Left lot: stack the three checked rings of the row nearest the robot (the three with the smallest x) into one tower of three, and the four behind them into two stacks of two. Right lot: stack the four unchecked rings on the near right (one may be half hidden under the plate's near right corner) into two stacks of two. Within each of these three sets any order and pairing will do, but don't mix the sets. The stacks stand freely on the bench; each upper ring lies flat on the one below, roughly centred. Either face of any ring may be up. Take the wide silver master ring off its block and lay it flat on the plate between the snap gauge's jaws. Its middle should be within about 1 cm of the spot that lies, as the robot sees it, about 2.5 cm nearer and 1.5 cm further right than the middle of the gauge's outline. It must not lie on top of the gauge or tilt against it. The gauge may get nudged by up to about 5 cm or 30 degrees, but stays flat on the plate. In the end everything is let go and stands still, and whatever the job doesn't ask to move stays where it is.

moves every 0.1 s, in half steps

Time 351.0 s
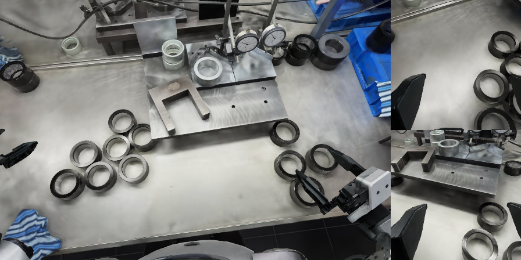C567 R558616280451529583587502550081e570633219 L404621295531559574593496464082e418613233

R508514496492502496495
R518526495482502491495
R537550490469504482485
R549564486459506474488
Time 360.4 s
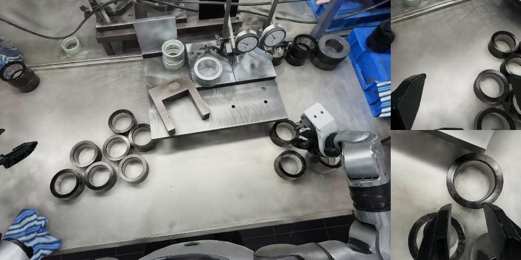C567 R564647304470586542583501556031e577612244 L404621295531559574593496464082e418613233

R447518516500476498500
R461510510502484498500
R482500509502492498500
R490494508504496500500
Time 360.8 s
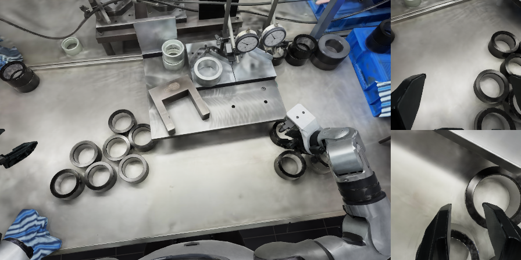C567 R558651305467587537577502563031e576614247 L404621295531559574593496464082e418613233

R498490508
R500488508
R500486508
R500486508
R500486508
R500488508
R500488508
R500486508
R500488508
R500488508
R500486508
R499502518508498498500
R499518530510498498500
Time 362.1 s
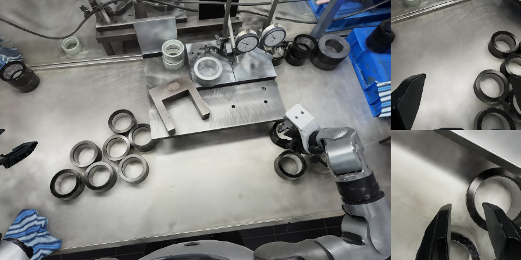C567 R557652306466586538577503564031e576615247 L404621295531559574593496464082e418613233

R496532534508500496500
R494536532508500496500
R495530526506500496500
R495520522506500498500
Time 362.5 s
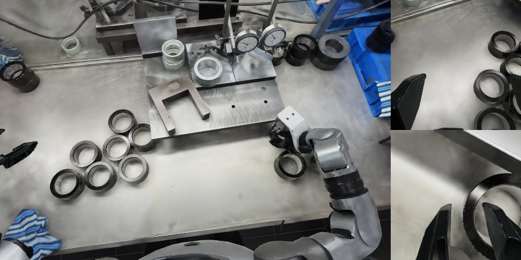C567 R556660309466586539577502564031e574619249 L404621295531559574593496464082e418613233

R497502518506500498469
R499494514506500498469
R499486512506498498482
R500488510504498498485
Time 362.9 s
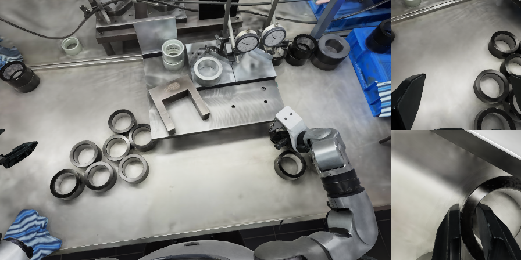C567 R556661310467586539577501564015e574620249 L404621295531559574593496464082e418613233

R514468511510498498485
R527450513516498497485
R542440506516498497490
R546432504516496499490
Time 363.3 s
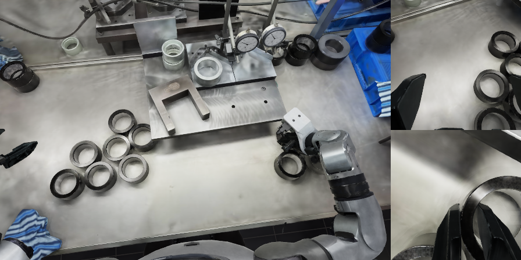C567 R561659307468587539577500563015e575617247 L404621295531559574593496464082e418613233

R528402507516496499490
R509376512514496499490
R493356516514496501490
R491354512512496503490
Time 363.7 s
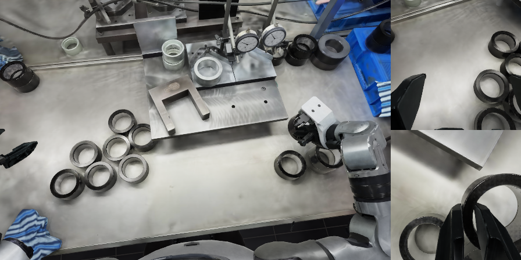C567 R565641308469585542576496564006e577609245 L404621295531559574593496464082e418613233

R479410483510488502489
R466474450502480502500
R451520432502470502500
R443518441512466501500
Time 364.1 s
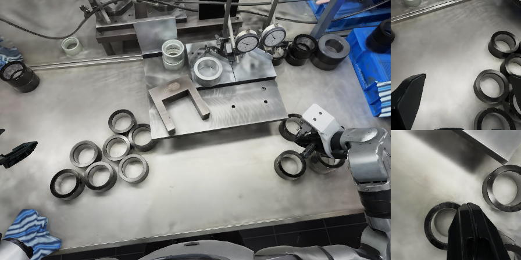C567 R560641297464587535570500572000e578606240 L404621295531559574593496464082e418613233

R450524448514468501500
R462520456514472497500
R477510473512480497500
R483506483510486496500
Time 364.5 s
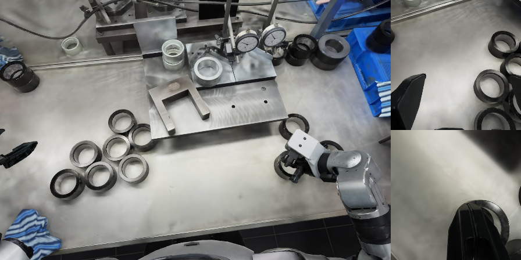C567 R554647288458585532559499581000e579613232 L404621295531559574593496464082e418613233

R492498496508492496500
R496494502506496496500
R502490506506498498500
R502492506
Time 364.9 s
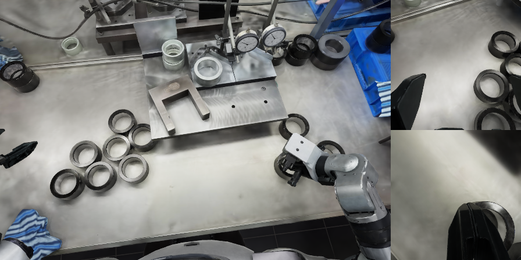C567 R553647288458585532557497582000e579614231 L404621295531559574593496464082e418613233

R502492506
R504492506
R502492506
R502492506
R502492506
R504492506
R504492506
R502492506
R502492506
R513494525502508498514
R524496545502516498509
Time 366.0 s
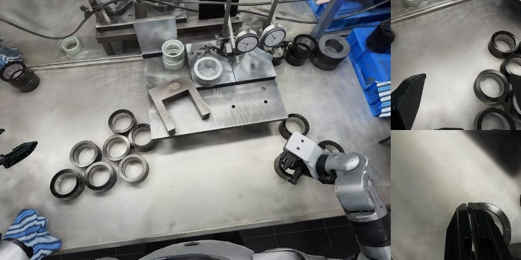C567 R554647290459585533558496582006e579613233 L404621295531559574593496464082e418613233

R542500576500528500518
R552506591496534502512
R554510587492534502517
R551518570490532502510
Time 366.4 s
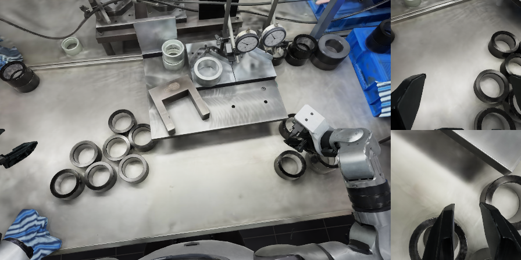C567 R561646305464584540571498570027e577612244 L404621295531559574593496464082e418613233

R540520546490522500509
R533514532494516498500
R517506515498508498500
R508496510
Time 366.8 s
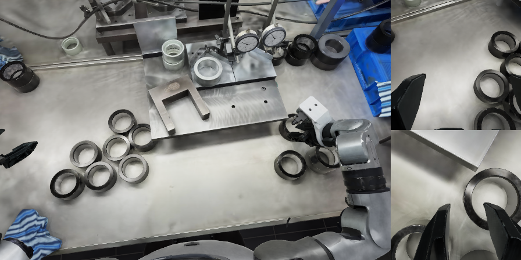C567 R565650310467586538577501563033e575612249 L404621295531559574593496464082e418613233

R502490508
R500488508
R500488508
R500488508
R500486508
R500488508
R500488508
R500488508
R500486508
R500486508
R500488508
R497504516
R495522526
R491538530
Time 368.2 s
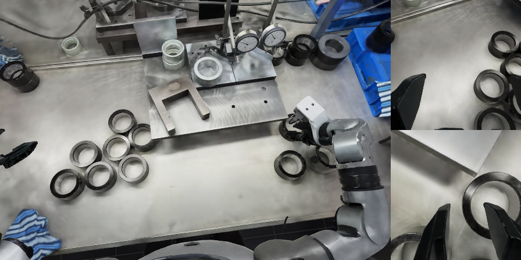C567 R564653312467586539577501563033e575614251 L404621295531559574593496464082e418613233

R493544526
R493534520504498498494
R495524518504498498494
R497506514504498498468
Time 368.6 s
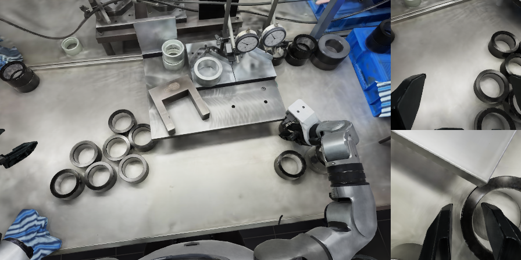C567 R563660314467586539577501564022e573619253 L404621295531559574593496464082e418613233

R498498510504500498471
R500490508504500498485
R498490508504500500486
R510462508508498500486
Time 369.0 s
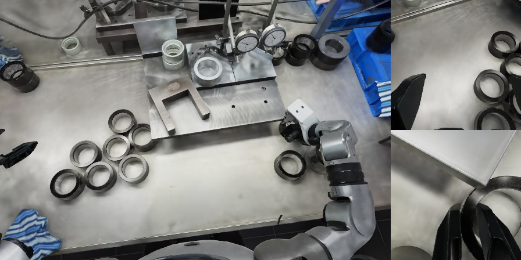C567 R564661314467586539577501563015e573618253 L404621295531559574593496464082e418613233

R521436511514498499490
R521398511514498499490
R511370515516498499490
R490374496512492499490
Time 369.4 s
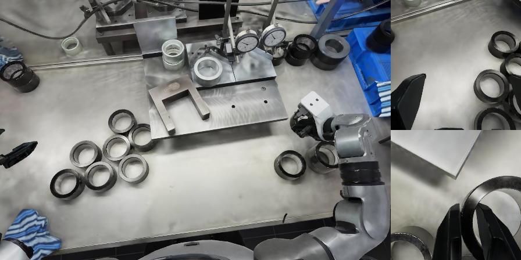C567 R568648314469586541578498563015e574613251 L404621295531559574593496464082e418613233

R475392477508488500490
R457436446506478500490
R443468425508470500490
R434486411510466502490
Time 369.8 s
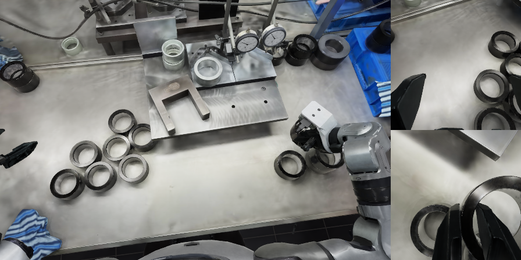C567 R563645300465588532571502571015e577608243 L404621295531559574593496464082e418613233

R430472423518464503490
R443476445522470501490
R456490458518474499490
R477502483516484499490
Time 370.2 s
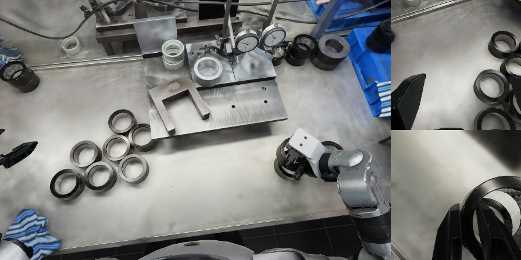C567 R554646287458586529559502581015e579612233 L404621295531559574593496464082e418613233

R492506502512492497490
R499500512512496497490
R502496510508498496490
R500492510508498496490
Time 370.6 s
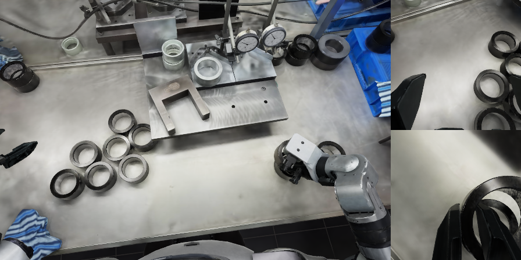C567 R553648287458585531558500581015e579614231 L404621295531559574593496464082e418613233

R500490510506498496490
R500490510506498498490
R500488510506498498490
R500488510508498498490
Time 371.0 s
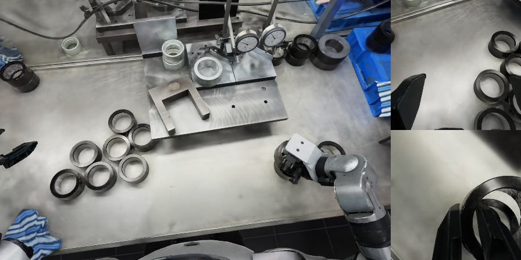C567 R553648287458585530558500581015e579614231 L404621295531559574593496464082e418613233

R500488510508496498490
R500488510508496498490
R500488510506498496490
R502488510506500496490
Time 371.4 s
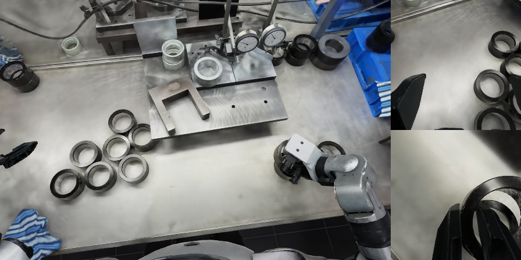C567 R553648287458585531558500582015e579614231 L404621295531559574593496464082e418613233

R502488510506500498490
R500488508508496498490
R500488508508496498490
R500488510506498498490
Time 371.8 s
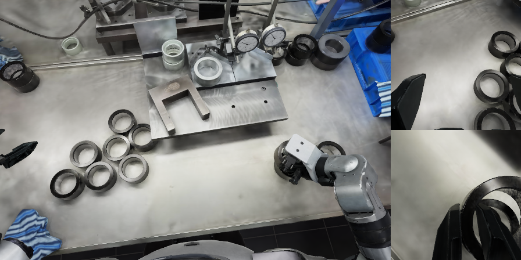C567 R553648287458585530558500582015e579614231 L404621295531559574593496464082e418613233

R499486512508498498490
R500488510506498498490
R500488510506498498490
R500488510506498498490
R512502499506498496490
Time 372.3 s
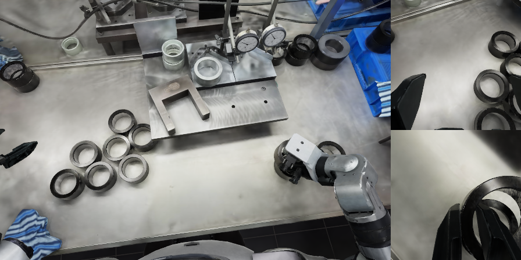C567 R553648287458585530558500582015e579615230 L404621295531559574593496464082e418613233

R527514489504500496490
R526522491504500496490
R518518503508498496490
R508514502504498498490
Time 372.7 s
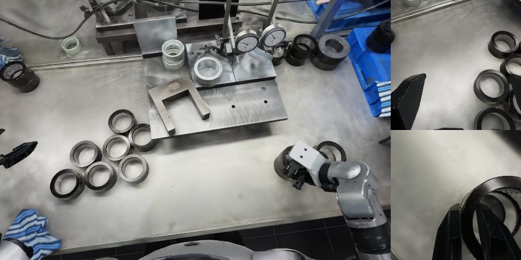C567 R557652285458586531558499582015e578616227 L404621295531559574593496464082e418613233

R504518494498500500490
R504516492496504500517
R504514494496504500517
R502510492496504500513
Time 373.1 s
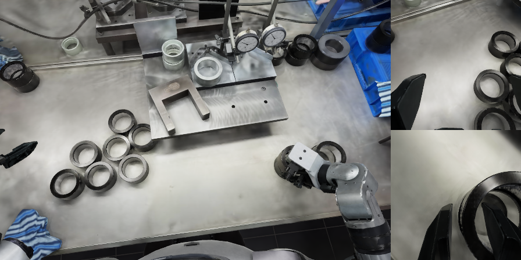C567 R557654284459586530558499582030e578617226 L404621295531559574593496464082e418613233

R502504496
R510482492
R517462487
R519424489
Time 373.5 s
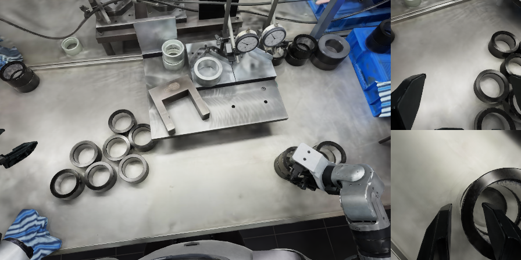C567 R559651282459587529559500581030e578615226 L404621295531559574593496464082e418613233

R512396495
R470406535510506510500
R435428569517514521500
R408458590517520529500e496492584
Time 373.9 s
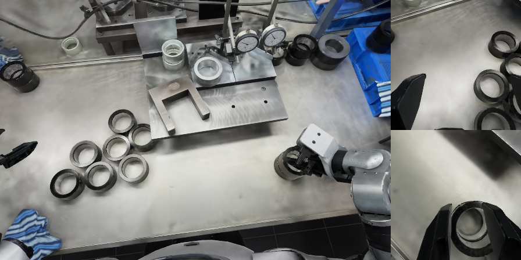C567 R553635291456580540562495579030e579611234 L404621295531559574593496464082e418613233

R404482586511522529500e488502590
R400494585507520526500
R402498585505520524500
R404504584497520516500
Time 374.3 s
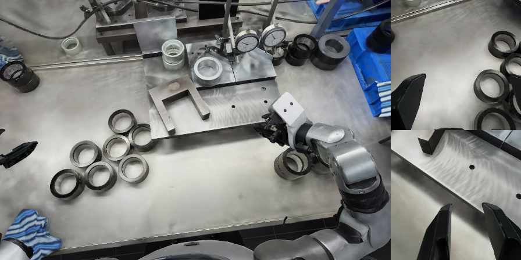C567 R535629309448566555571497570030e573613252 L404621295531559574593496464082e418613233

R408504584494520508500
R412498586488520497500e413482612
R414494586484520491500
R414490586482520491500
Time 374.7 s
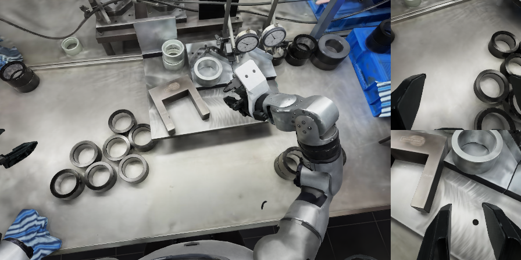C567 R517626326454567558579501562030e557612272 L404621295531559574593496464082e418613233

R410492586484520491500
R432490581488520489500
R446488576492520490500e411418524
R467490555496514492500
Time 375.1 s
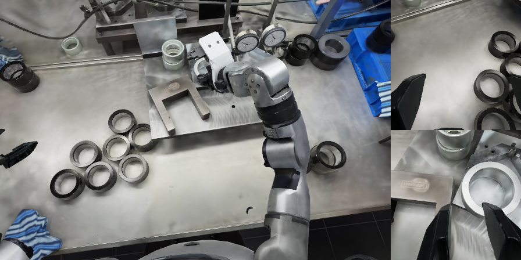C567 R504624338462573556584502554030e541601281 L404621295531559574593496464082e418613233

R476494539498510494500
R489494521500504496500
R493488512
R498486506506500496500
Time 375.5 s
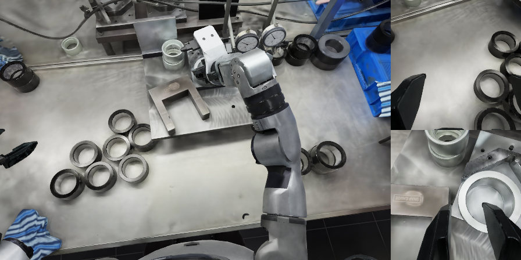C567 R503625342466576556587502550030e535596281 L404621295531559574593496464082e418613233

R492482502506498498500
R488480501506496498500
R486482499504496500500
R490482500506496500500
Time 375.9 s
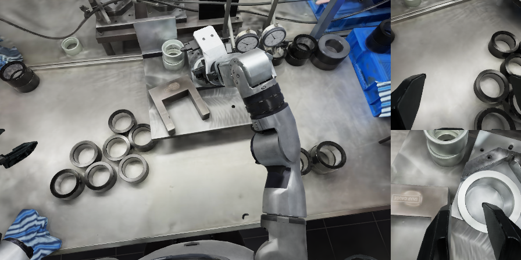C567 R503625342467576556587502550030e535596281 L404621295531559574593496464082e418613233

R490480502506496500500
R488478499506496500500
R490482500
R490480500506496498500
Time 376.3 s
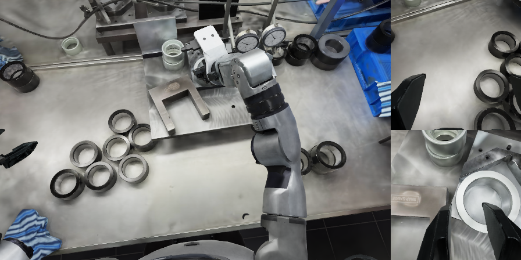C567 R504625342467576556587501550030e535597281 L404621295531559574593496464082e418613233

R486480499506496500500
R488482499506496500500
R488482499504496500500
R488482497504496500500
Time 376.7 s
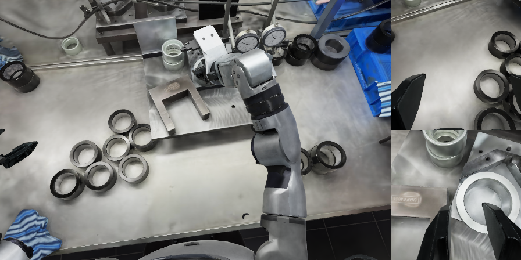C567 R503625342467575557587501550030e535597281 L404621295531559574593496464082e418613233

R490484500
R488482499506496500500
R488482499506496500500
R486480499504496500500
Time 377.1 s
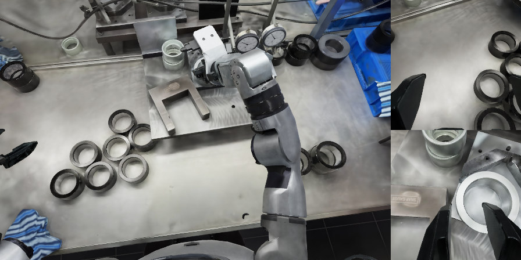C567 R503625342467575557587500550030e535597281 L404621295531559574593496464082e418613233

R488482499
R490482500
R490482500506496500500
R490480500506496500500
